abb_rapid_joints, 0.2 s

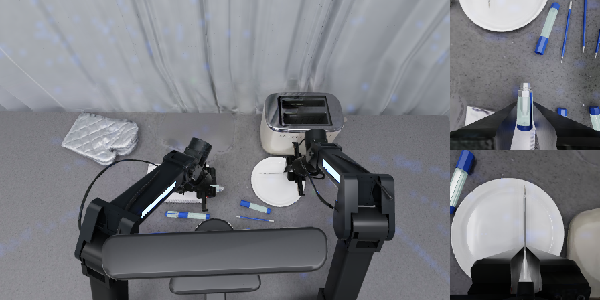R joints -5 122 77 -33 -20 87, 424 -234 61, 20 31 -93, 98 -4 20, 4. L joints -27 119 84 -41 15 -117, 369 9 105, 5 -33 -94, -100 2 -7, 18. Camera 70 -19 929, 47 -1 -89, -6 -100 -2
T_ROB_R: MoveAbsJ [-5.4,121.7,77.1,-32.6,-19.5,86.8], vmax, fine, tool0;
T_ROB_R: g_MoveTo 3.6;
T_ROB_L: MoveAbsJ [-27.2,119.4,83.6,-40.6,14.8,-116.7], vmax, fine, tool0;
T_ROB_L: g_MoveTo 18.0;

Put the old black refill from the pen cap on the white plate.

T_ROB_R: MoveAbsJ [-5.6,124.9,77.1,-30.0,-19.6,85.9], vmax, fine, tool0;
T_ROB_R: g_MoveTo 0.1;
T_ROB_L: g_MoveTo 0.0;
